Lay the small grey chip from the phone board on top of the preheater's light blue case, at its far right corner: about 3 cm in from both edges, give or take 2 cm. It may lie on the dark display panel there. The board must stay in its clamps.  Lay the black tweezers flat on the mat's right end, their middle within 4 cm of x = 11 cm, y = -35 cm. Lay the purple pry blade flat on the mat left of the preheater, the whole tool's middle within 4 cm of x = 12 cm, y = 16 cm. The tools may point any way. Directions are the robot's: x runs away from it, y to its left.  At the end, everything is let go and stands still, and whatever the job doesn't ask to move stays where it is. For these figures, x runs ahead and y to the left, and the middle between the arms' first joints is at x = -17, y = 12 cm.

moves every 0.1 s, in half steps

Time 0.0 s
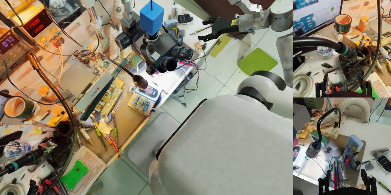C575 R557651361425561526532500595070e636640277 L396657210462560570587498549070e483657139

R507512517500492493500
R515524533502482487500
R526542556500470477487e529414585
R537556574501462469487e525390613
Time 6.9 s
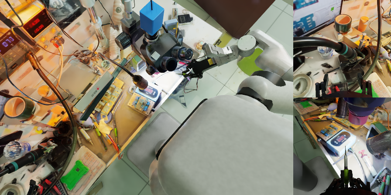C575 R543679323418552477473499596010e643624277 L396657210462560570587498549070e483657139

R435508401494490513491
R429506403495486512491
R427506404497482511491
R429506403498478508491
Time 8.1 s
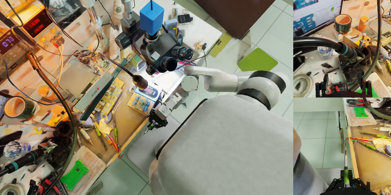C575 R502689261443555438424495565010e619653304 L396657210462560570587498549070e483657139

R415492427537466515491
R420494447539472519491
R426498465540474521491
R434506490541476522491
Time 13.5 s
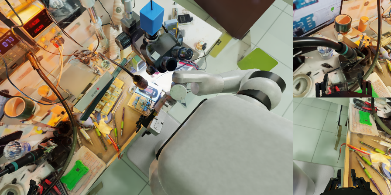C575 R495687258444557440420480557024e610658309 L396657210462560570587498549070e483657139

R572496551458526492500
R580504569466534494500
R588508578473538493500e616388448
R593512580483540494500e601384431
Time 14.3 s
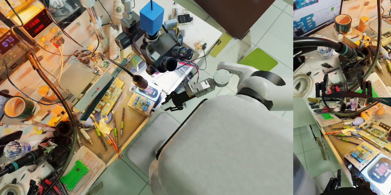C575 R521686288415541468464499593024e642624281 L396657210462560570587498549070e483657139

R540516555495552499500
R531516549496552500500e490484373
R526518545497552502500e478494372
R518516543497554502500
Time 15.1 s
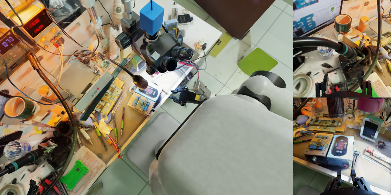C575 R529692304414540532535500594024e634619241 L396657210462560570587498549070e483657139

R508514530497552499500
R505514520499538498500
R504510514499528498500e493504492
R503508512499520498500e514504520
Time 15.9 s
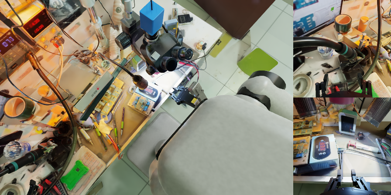C575 R531695309428543555561500579024e629619235 L396657210462560570587498549070e483657139

hold
hold
hold
R498502501
R497504502
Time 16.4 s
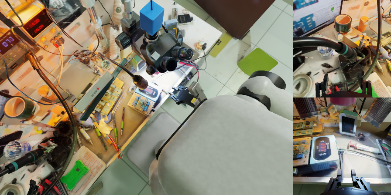C575 R530695309428542555561500579024e630620236 L396657210462560570587498549070e483657139

R497506502e524508537
R497506502499500498500e528508544
R492506495
R495502499
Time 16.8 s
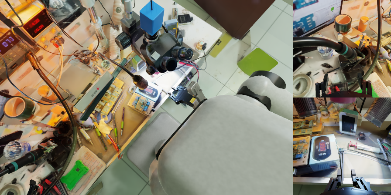C575 R530696309428543555561500579024e633622241 L396657210462560570587498549070e483657139

R497504502499500498500
R497506502e512508523
R495502503e513508525
R493504500499498498500
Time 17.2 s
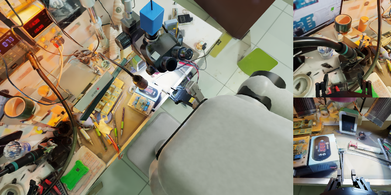C575 R529697310429544555561500579024e634623244 L396657210462560570587498549070e483657139

R496504500
R496502500
R495502503499500498500
R497504502
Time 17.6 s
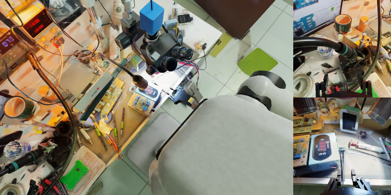C575 R528698310429546554561500579024e634624244 L396657210462560570587498549070e483657139

R495502503e505508513
R495504503499500498500e505508516
R494506501
R496502500
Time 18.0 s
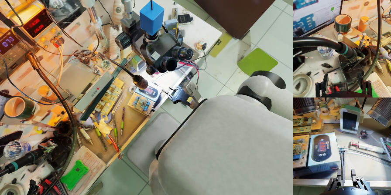C575 R527698310430546554561500579024e634626246 L396657210462560570587498549070e483657139

R497502502
R497506502499500498500
R497508502
R497506502497500499500
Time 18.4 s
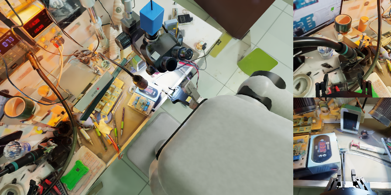C575 R526699311430547554561500579024e634627246 L396657210462560570587498549070e483657139

R498506501
R498504501499500498500
R497504502
R497504502498500497500e503508512
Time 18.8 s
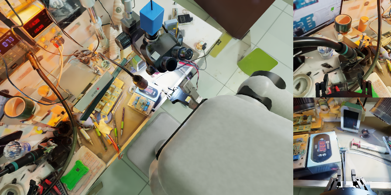C575 R526700311431549553561500579024e634628247 L396657210462560570587498549070e483657139

R497506502e503508512
R494504501
R497506502499500498500
R498506501
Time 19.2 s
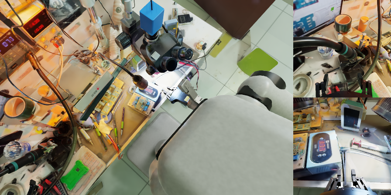C575 R525701311431550552561500580024e634630248 L396657210462560570587498549070e483657139

R499504503499500498500
R499506503498500497500
R499506503
R498504504
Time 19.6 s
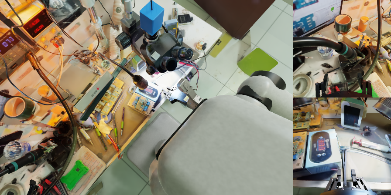C575 R525702311432552552560500580024e634631248 L396657210462560570587498549070e483657139

R498506504499500498500
R498506501
R498504501498502497500
R498506501
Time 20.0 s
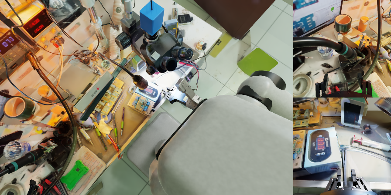C575 R524703311433554551561500579024e633632248 L396657210462560570587498549070e483657139

R498504504e501506509
R499504503e503504510
R500506500498498497500
R500508500
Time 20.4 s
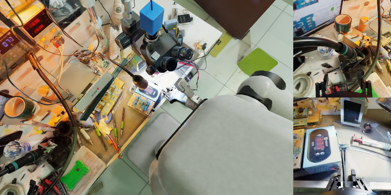C575 R524704311434555551561500579024e633633249 L396657210462560570587498549070e483657139

R498504501
R501504502
R503506501
R501508502
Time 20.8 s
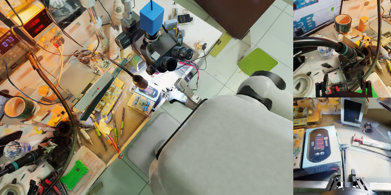C575 R524705312434555551561500579024e633633250 L396657210462560570587498549070e483657139

R501508502
R500500500
R500500500
hold
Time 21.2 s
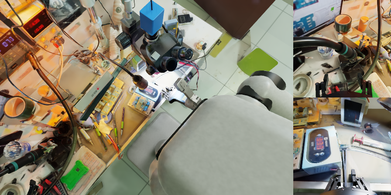C575 R524705312434555551561500580024e633634250 L396657210462560570587498549070e483657139

hold
hold
R500500500500500500493
R500500500501500502493
R500500500501500502495
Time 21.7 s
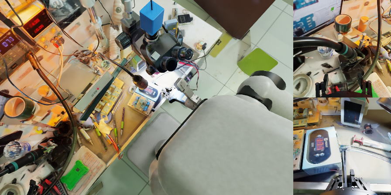C575 R524705312433554551561500579018e633634250 L396657210462560570587498549070e483657139

hold
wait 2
R500502500500500500492
R500502500500500500492
R500502500500500500486
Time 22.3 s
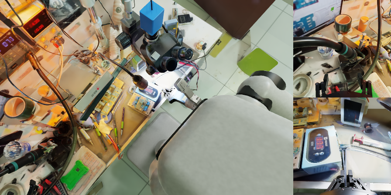C575 R524705312434555551561500579007e633634250 L396657210462560570587498549070e483657139

R500500500500500500490
hold
hold
R508498493
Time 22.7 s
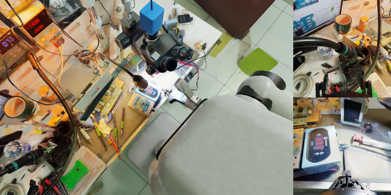C575 R524705312433554551561500579004e633633250 L396657210462560570587498549070e483657139

R518498487
R532498476
R544498469
R545472478507500508498
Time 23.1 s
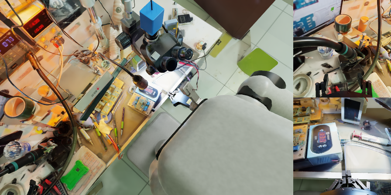C575 R529702308432552552561500580004e636625249 L396657210462560570587498549070e483657139

R541446487514500515498
R535450493513500513498
R529460494510500513498
R518480499506500506498
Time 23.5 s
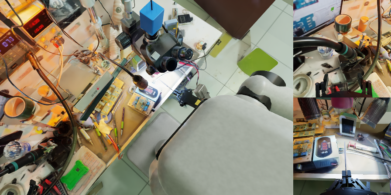C575 R534692307427539556561501580004e638615249 L396657210462560570587498549070e483657139

R511500498
R504502500
hold
Re503500510
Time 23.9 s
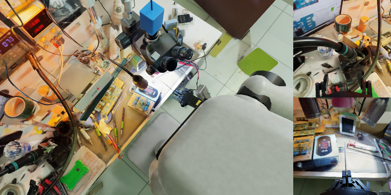C575 R535693306427539556560500580004e639614249 L396657210462560570587498549070e483657139

Re503500510
hold
hold
hold
R511498519
